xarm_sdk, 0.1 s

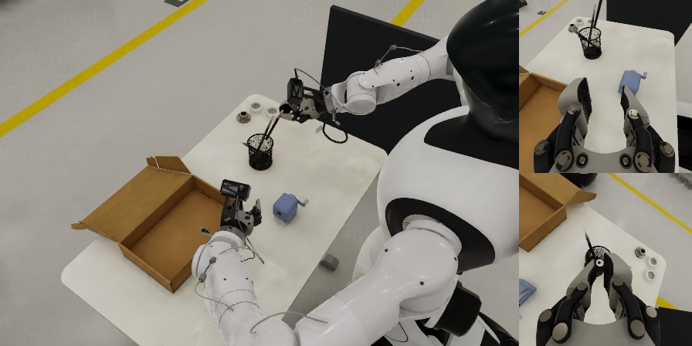R 501 -166 263, 81 34 -48, 48 -85 22, 10. L 431 122 208, 26 -93 -27, -96 -27 1, 40. Camera 47 666 1126, 35 -54 -77, -84 -54 0
right.set_servo_cartesian([501.2, -166.1, 263.5, 155.0, -58.1, 51.2])
right.set_gripper_position(64)
left.set_servo_cartesian([431.2, 122.1, 207.7, 178.4, -74.6, -72.6])
left.set_gripper_position(272)

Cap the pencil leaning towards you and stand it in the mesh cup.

right.set_servo_cartesian([510.1, -172.9, 228.1, 155.2, -57.0, 50.5])
right.set_gripper_position(0)
left.set_servo_cartesian([431.1, 121.9, 207.8, 178.4, -74.5, -72.5])
left.set_gripper_position(273)
